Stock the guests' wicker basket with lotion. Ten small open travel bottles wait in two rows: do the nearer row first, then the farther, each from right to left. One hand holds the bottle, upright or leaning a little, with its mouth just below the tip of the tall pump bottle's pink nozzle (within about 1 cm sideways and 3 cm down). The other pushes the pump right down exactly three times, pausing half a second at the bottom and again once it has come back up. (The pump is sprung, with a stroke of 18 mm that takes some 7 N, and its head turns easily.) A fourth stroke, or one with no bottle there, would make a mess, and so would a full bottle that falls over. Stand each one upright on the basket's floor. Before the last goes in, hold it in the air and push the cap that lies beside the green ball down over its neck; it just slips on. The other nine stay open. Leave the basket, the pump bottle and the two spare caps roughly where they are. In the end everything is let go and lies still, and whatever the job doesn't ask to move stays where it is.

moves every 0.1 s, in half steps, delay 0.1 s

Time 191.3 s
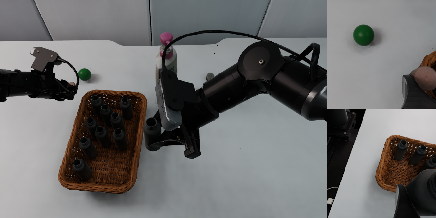C557 R494611307426565487484501599030 L439644359540575553587487452023

L584402384508528478490
L586402384512530479490
L590404383514532481490
L590402383517536482490
L589402381519538484490
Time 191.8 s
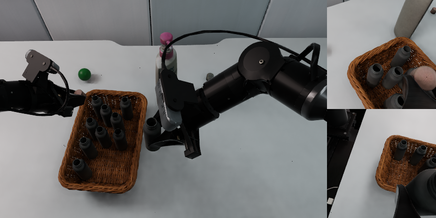C557 R494611307426565487484501599030 L454623337558564550574483435023

L589402379523540483490
L589404379525542484490
L587404379528548486490
L587404379528550486490
L586420394524548489490
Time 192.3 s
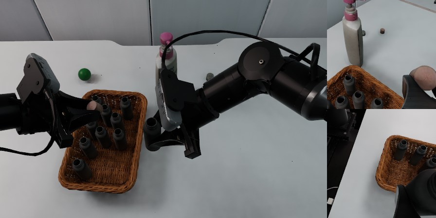C557 R494611307426565487484501599030 L472603314577549541550493414023

L585432408520546490490
L575460447515530493490
L565478478509518494490
L538490498505506497490
L518494506
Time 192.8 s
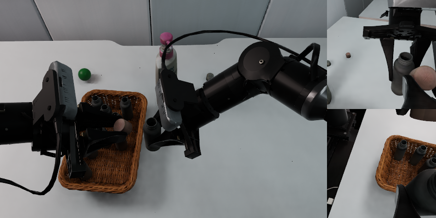C557 R494611307426565487484501599030 L487595303586543527530500405023

L505498505
L505498503
L503498504
L503498504
hold
hold
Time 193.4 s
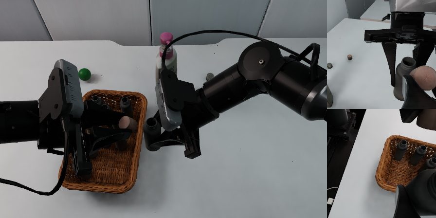C557 R494611307426565487484501599030 L487595304586542528531500405023

hold
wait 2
L511504506
L525506513500500498490
L528508515
L523508513
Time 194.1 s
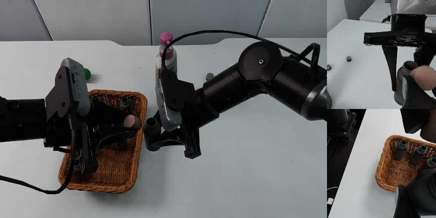C557 R494611307426565487484501599030 L491596305587542527530499405023

L519506510
L516506509
L513504505
L511504504
L509504504
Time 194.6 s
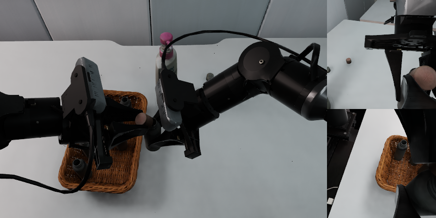C557 R494611307426565487484501599030 L494597307587541528531499405023

L507504505
L507504503
L507506503
L504506501
L502506502
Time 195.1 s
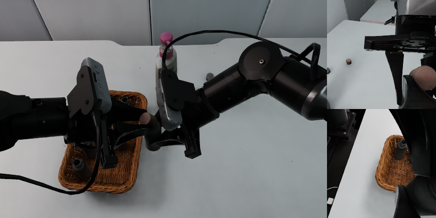C557 R495611307425565487484501599030 L495598307587541528531500405023

L502506500495500507490
L502508500493500516490
L504508499489500527490
R497500496 L504508497487500533490
R497500496 L502508498486498538490
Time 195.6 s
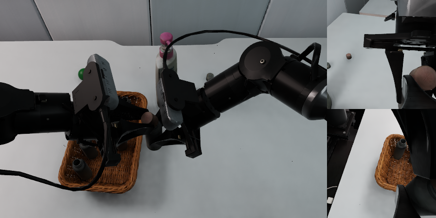C557 R495611307426566488484501599030 L496598307581552526530501405023

R497500496 L500508498484498540490
R496500499 L500510498482498543490
R496500499 L497510496483498545490
R498498498 L495512495484498538490
L495514495487498533490
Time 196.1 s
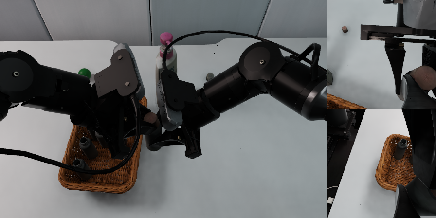C557 R495611307426566487483501599030 L496598307563575519529500404023

L493518497490498521490
L493520497494498511490
L494520499497498507490
R501500504 L494520501
R501500504 L494520501
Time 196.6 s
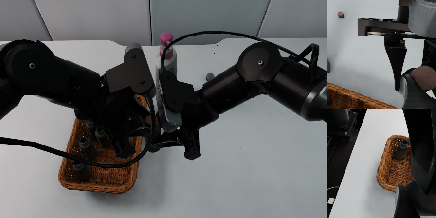C557 R494611306426566487483501599030 L496600306557580517529499404023

R501500504 L494518501
R503500504 L494514501
R503500504 L494512501
R501500504 L494512501
L494510501
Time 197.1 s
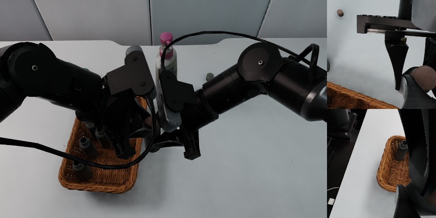C557 R494611306426565487483501599030 L496601306557580516529499404023

L496510501
L496508501
L494506499
L496506499
L496504499
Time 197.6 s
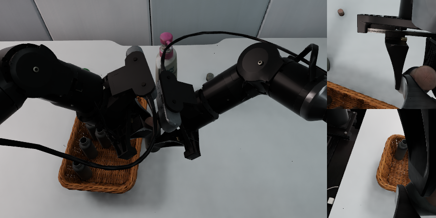C557 R494612306426566487483501599030 L496601307557581517530499405023

L496504499
L498504498
L498504498
L498502498
L498502498
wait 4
L498498498
L498494500
L498494500500500500514
L500494500500500500511
L502492500500500500506
R502504500 L509486502
R502504500 L509484502501498494500
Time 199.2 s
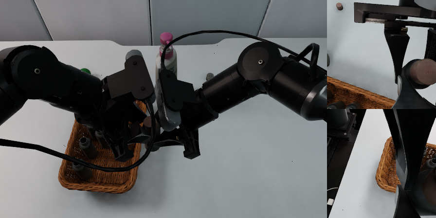C557 R494611306425565487484501599030 L494603306554583516529499404033

R502504500 L509484502501498494500
R502504500 L509484502501500494500
R502504498 L509484502501500494500
R502504498 L509486502501500494500
R502504498 L506490501
R502506500 L504494501
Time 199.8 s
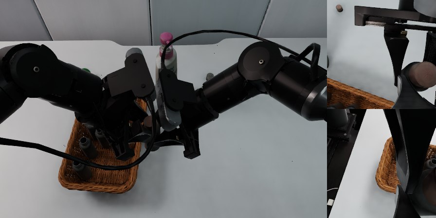C557 R494611306425565487484501599030 L495601306555582516530498404033

R502506500 L502496502
R502506500
R500504498
R500504500
R502504500
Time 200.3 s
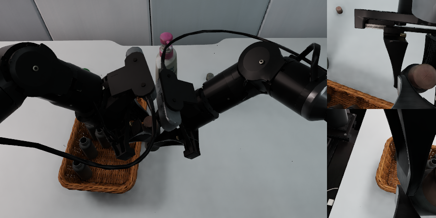C557 R494611306425565487484501599030 L496601306556581516529498404033

R502504500
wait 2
L500496502
L500492502
L500490502
L500492500
L500498498498498502479
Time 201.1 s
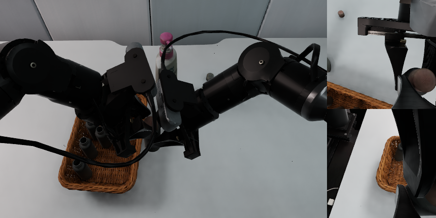C557 R494611306425565487484501599030 L496599307557580517529499404033

L498502498498498502479
L498506498498500502489
L496504499498500502490
L496504499498500502490
L496506499
L498508498
L498510498
L498512498
L498514498
L498516498
L498516498
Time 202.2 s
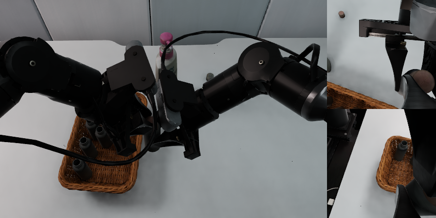C557 R494611306425565487484501599030 L496599307557580517530499405023

L498516498
L498514498
L496512499
R498496500 L496512499
L496512499
R498496500 L497512496
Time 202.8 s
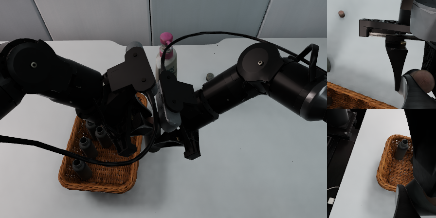C557 R494612306426566487483501599030 L496600307557580517530499405023

R498494500 L497508496
R498494500 L497506496
R498494500 L498504498
R498494500 L498504498
R498494500 L498504498
R498494500 L498504498
R498494500 L497504496
R498496500 L499504496
R498496500 L500504498
R500496500
R500496500
R500496502
L500498500
L500494500
L500494500500500502514
L500494502500500502511
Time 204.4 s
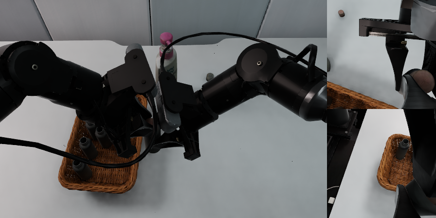C557 R494612306426566486483501599030 L496600307557581517530499405026

L500494502500500500506
R502510500 L507486505
R502514502 L507482505503496493500
R502514502 L509482504503498493500
R502514502 L482476502503492493500
R502512502 L457468499503488493500
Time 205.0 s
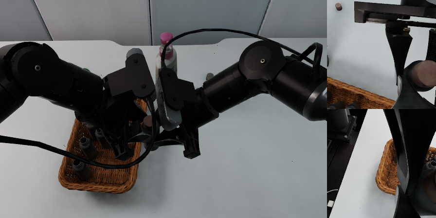C557 R494610306424564487483500599030 L494602306554583515529499404033

R502512500 L426472507503470493500
R502510500 L406480518505454493500
R502508500 L398490530504438491500
R502506498 L397494542508430490500
R492512502500510500490 L394496551511426492500
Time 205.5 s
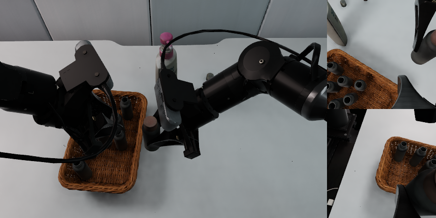C557 R494611306425565487483501599030 L476599310550580533558497419033

R481516506500522500490 L390496552511424494500
R466524515500544502490 L388496552511424496500
R453524518501558504490 L386494553513424495500
R438530525503570505490 L381494554513424495500
R429536531503576505490 L376494553516422497500
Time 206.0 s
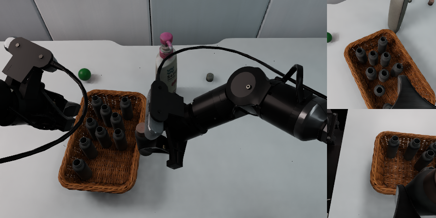C557 R488619308426567507511502599030 L453601320527577558591499459033

R420544535503570505490 L378492550516428499500
R416552538503560505490 L380490550516432501500
R404564541503542505490 L402488541515448501500
R391566544504528507490 L423492535512460499500
R396560538506514509490 L456496522508476500500
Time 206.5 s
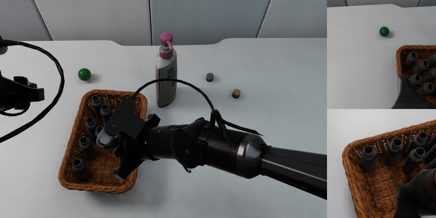C557 R471635314436569534547501588030 L432601328499573569600500502033

R409558532506506511490 L476496513506488501500
R435566522506502509490 L489494508504496501500
R454574514504500509490 L493494508
R469568509504500509490 L495494505
R477556505504500509490 L497494505
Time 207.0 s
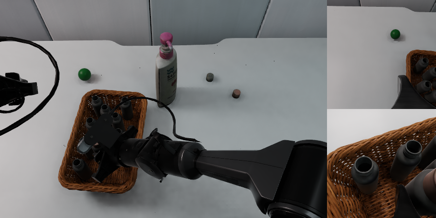C557 R460655319436568536550500587030 L429601329495572569600500507033

R484542501506498509490 L499494504
R488536501506498507490 L499496504
R488518501503498505490
R488500501503498505490
R491496498
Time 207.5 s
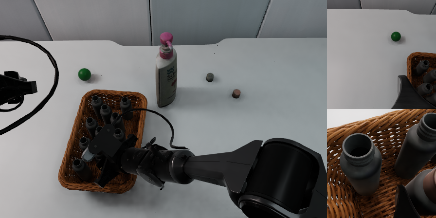C557 R459663319435566537550500587030 L429600330495571570600501506033

R493496497
R493498497
R493496497
R493498497
R495498497
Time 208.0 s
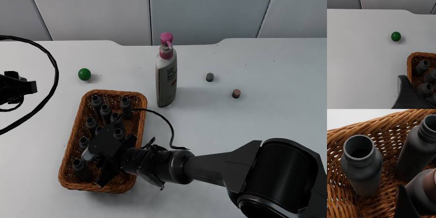C557 R459663319434565538550500587030 L429600330495571570600501506033

R496498499
hold
hold
hold
R498498500500500500514
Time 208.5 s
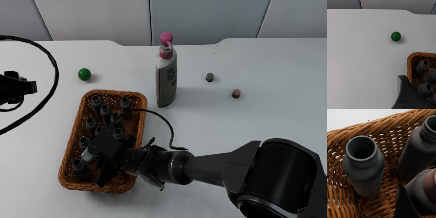C557 R458663319434565537550500587030 L429600330495571570600500506033

R498498500500500500512
R500498500500500500506
R500494502
R501494504
R501494504
R502468502
R506442499499500496500
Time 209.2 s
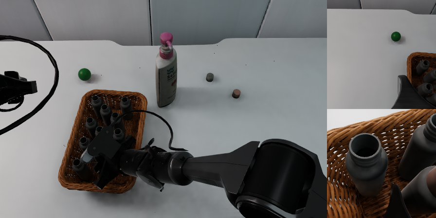C557 R458663318434566537549500587041 L429600330495571570600500506033

R513414493497500495500
R518400490
R543396479497500495500
R561400469496500491500
R564422466496500491500
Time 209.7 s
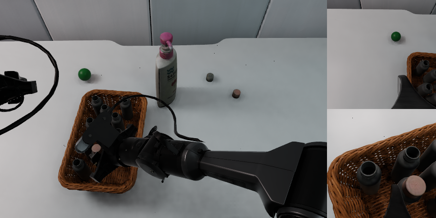C557 R463643316436568536549500587041 L429600330495571570600500506033

R557446470496500491500
R537476480496500493500
R522496489
R513504493
R509506496
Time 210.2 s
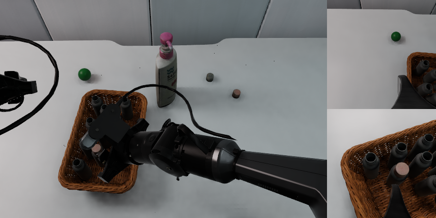C557 R469635312438571535549500587041 L429600330495571570600500506033

R507504496
R507502496
R505502497
R504500497
hold
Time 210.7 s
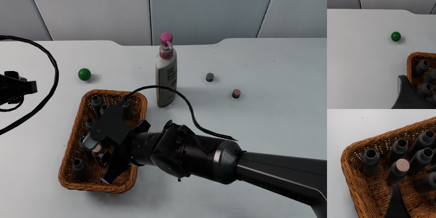C557 R470636312439571535549500587041 L429600330495571570600500506033

hold
hold
hold
hold
hold
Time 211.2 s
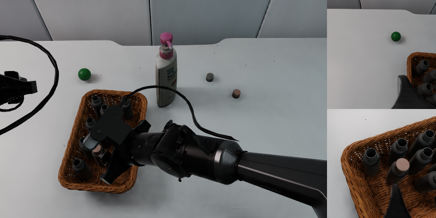C557 R470635312439571535549500587041 L429600330495571570600500506033

hold
hold
hold
hold
hold
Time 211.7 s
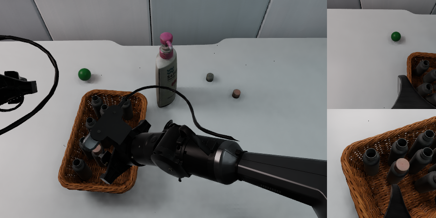C557 R470635312439571535549500587041 L429600330495571570600500506033

hold
hold
hold
hold
hold
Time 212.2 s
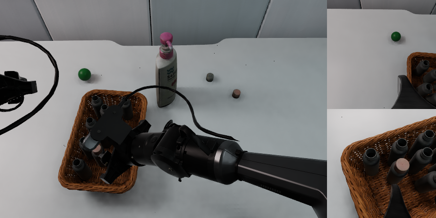C557 R470635312439571535549500587041 L429600330495571570600500506033

done
